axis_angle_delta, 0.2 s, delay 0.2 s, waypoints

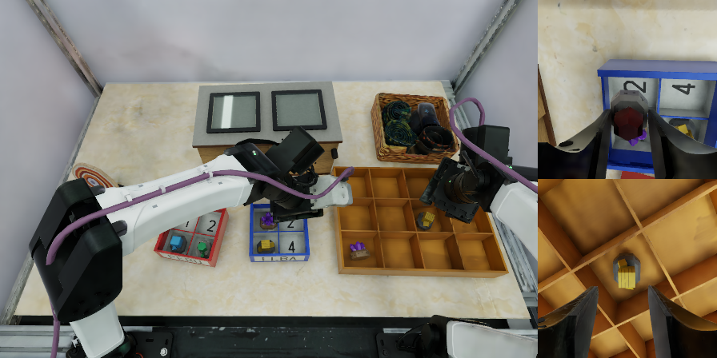R 286 -369 86, 41 -25 -87, -53 -85 0, 45. L 275 -46 87, 13 -46 -88, -99 -2 -13, 34. Camera -5 -5 709, 50 2 -87, 0 -100 -2

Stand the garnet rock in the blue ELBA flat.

right position: -0.2 -0.2 0.1; rotation: -0.44 0.60 0.67 0.9; gripper: 4.4
left rotation: -0.38 -0.85 0.36 0.3; gripper: 2.4
